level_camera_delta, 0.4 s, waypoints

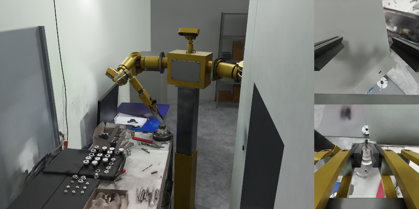R 26 727 1707, 57 82 -5, -8 0 -100, 15. L 614 442 1648, -38 64 -66, -57 40 72, 91. Camera 865, 0 34 94, 100 0 0

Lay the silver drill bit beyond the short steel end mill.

R500491500500500500485 L500500500500500500500
